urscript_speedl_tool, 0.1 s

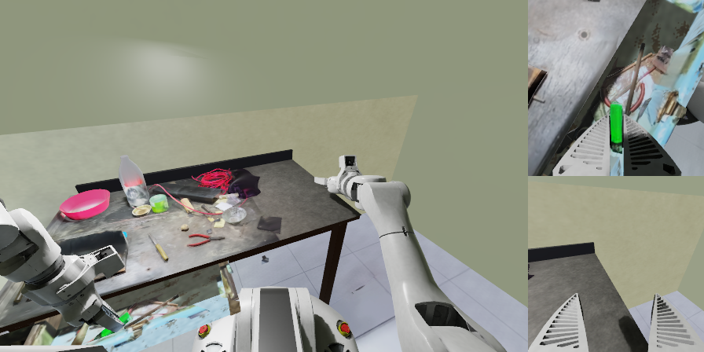R 270 433 753, 2 42 91, 100 -1 -2, 119. L -382 577 293, 10 99 12, 78 0 -63, 20. Base. Camera 527, -1 48 88, 100 1 0

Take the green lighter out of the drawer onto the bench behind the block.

speedl(in_tool([0.000, 0.000, 0.000, 0.00, 0.00, 0.00]), a=5) # right
rq_move(2) # right
speedl(in_tool([0.000, 0.000, 0.000, 0.00, 0.00, 0.00]), a=5) # left
rq_move(228) # left
set_base([0.000, 0.000, 0.00])
